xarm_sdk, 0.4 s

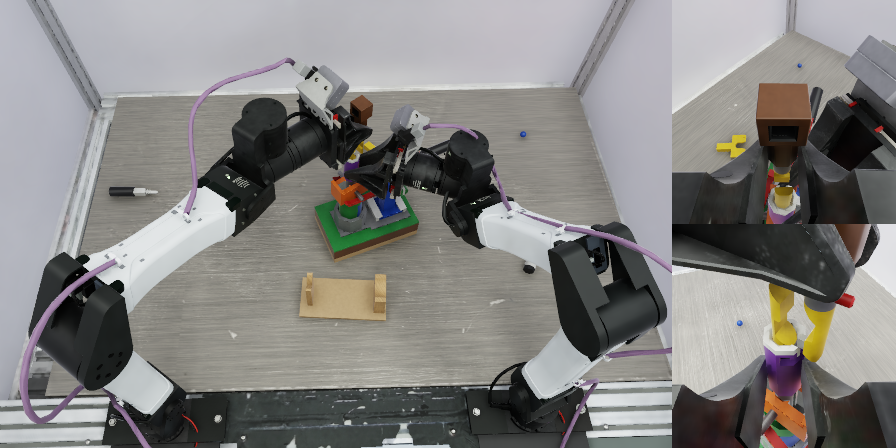R 362 -23 227, 36 93 0, 93 -36 0, 24. L 377 -31 316, 61 -79 -6, -79 -61 1, 20. Camera -182 16 959, 51 -1 -86, -3 -100 -1
right.set_servo_cartesian([362.1, -22.8, 226.8, -8.7, -89.8, -102.1])
right.set_gripper_position(230)
left.set_servo_cartesian([376.8, -31.5, 316.0, 166.9, -86.8, -39.4])
left.set_gripper_position(193)

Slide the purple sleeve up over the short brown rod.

right.set_servo_cartesian([362.5, -23.7, 221.1, -166.9, -89.9, 56.3])
right.set_gripper_position(174)
left.set_servo_cartesian([376.8, -30.3, 323.5, 186.6, -88.2, -58.5])
left.set_gripper_position(70)
